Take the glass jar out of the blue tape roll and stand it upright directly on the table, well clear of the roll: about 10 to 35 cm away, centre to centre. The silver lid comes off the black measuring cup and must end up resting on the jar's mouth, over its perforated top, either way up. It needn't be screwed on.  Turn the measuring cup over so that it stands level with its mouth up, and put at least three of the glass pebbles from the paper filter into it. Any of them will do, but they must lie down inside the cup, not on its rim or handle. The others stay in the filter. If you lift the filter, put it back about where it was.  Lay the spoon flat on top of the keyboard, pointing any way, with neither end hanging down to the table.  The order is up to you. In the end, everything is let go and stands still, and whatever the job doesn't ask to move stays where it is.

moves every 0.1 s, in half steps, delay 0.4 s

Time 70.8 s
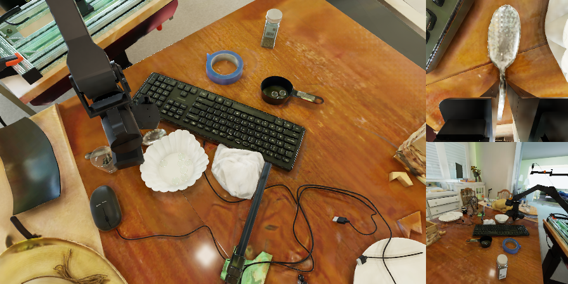C564 R446655325493600499529500404008

R500472500
R502472499
R502472499
R499470498
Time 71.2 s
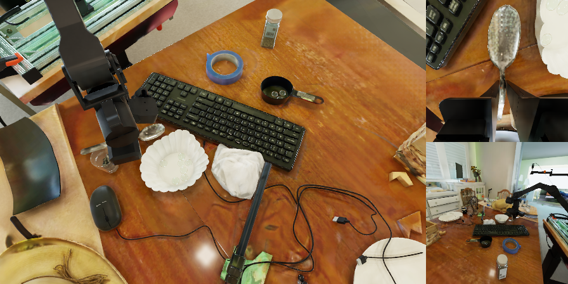C564 R446649325493600499529501404008

R499468498
R499472498
R500484500
hold
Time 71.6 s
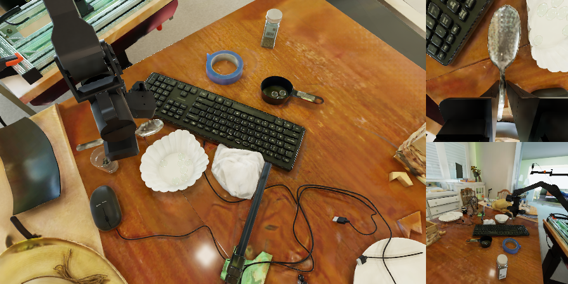C564 R446643325493600499529501404008

hold
hold
R503500501
R512500505500506500500
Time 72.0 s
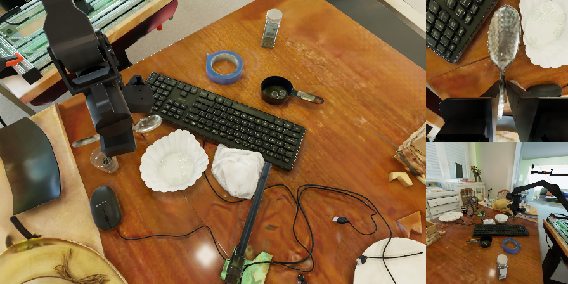C564 R446639325493600499529501404008

R525500511500512500500
R537500516499518498500
R542502522502522499500
R551500526502526499500
R559500531501530497500
R562500536501534497500
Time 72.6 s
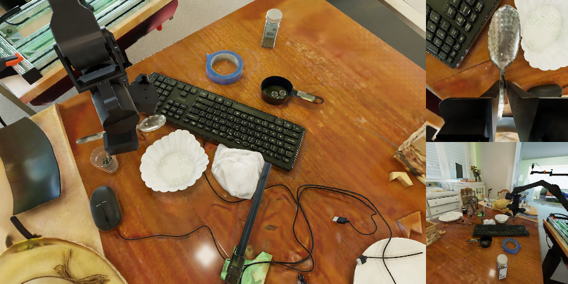C564 R449639326493600499524500403008

R564502540501534497500
R563500543502534499500
R559502545500534500500
R557500544500534500500
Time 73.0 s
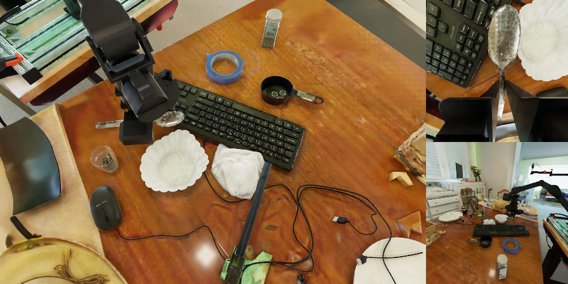C564 R460639332494600500505500400008

R552502544503532501500
R549500542503530501500
R538502538501526502500
R532500532500520500500
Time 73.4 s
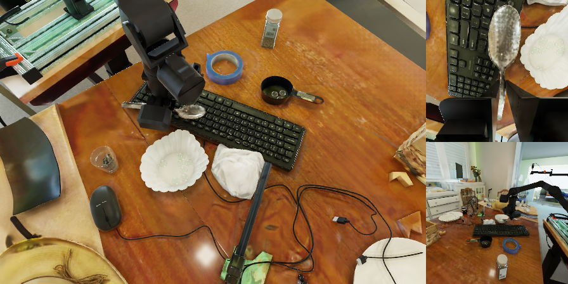C564 R472639340494600501482500402008

R524502523500516500500
R514502513500510500500
R505500504
hold
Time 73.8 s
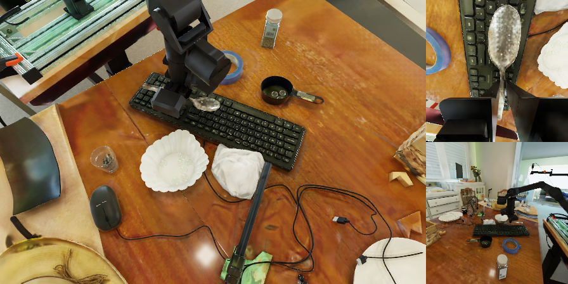C564 R481639349493600503463500407008

hold
hold
hold
R497512499
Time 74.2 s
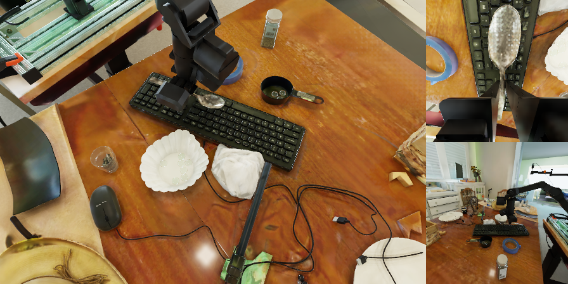C564 R484639351493600503457500410008

R497524499
R494532501
R497528502
R497524502
R497522499
R497522502
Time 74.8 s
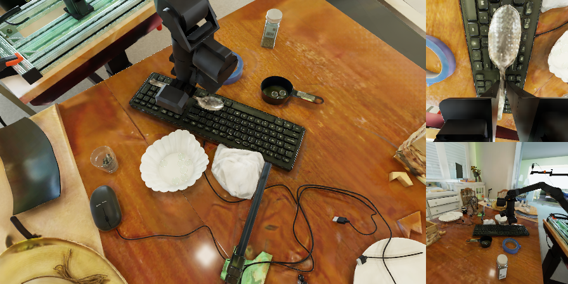C564 R483642351493600503457500410008

R497518499
R498516501
R499512498
R500512500
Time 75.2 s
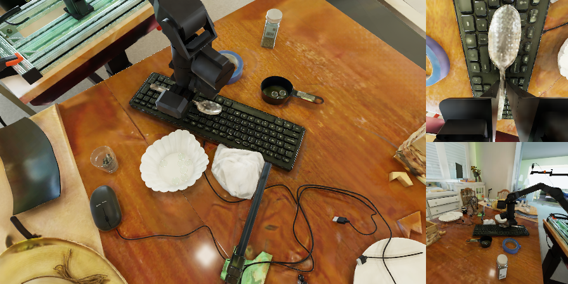C564 R482647351493600503457500410008

R500508500500500500519
R500504500500500500519
R498502501501500502512
hold
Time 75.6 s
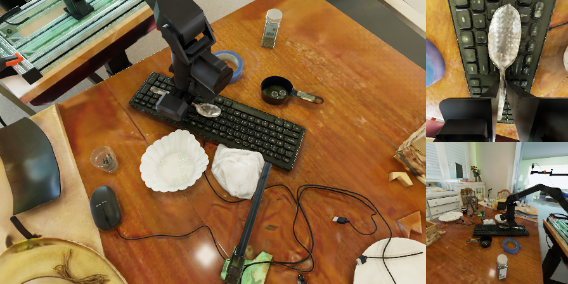C564 R482649351493600503457500410008

hold
hold
hold
R500490500500500500525
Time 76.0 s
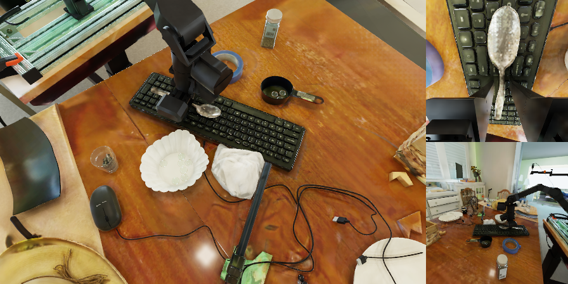C564 R482650351493600503457500410025

R500478500500500500525
R500468500500500500513
R499466503
R500480500
